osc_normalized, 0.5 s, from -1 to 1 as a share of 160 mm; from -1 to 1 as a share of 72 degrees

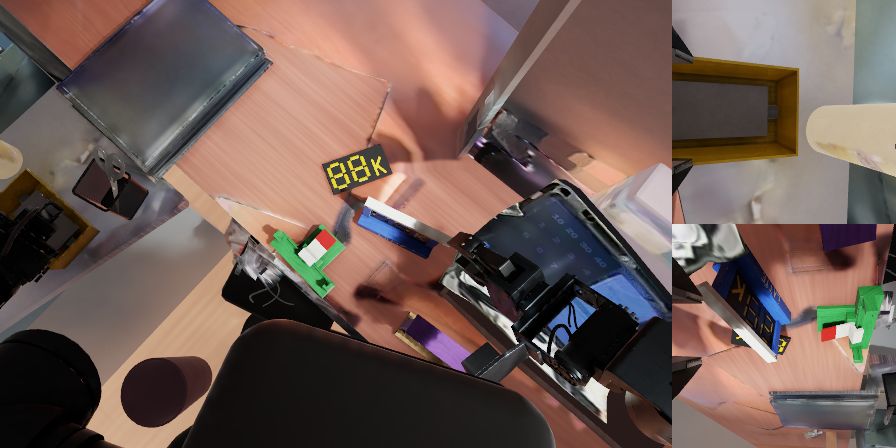R 307 -118 162, 41 67 -62, 33 53 79, 41. L 148 568 40, 19 46 -87, 93 -37 1, 69. Camera 154 28 853, 19 6 -98, 31 -95 0

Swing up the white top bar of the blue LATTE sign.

[0.000, 0.002, 0.004, 0.000, 0.000, 0.000, -0.05, 0.001, 0.000, 0.011, 0.002, -0.001, -0.001, -0.23]
